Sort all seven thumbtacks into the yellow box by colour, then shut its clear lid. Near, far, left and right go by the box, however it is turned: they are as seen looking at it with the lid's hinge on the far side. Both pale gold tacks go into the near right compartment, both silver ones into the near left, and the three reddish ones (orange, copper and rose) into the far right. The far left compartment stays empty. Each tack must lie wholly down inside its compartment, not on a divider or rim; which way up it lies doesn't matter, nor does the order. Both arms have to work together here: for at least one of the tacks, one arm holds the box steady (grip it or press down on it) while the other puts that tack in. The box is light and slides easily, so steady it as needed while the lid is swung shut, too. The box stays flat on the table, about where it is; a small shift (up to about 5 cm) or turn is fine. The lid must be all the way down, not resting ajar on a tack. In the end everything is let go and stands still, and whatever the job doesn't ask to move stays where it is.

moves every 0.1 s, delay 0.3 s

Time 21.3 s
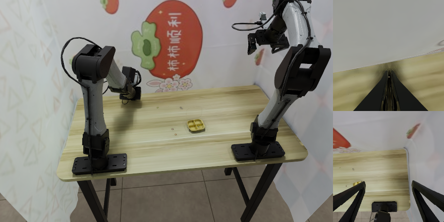C541 R593604462496589546600500509098 L453677487505572570600500493008

L501489501502500499492
L502480503505500499492
L502472504507500498492
L513468495505504502492
L524468485502508505492
L529472480500510508492
L532475477500511509492
L530477474500510510492
L530477473501511510492
L521479482502508508492
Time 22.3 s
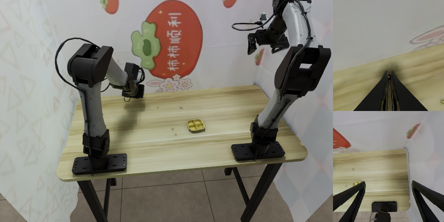C541 R593604462496589546600500509098 L459671482507573568599504485008

L519483480502507508492
L521485475500508509492
L528483470500511510492
L521482480502508507492
L521482483503507506492
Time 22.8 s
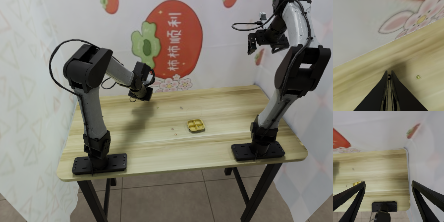C541 R593604462496589546600500509098 L470668471508578562595514471008

L523484479502508507492
L529485473501510509492
L522484482502507506492
L522484483503506505492
L524486479502507506492
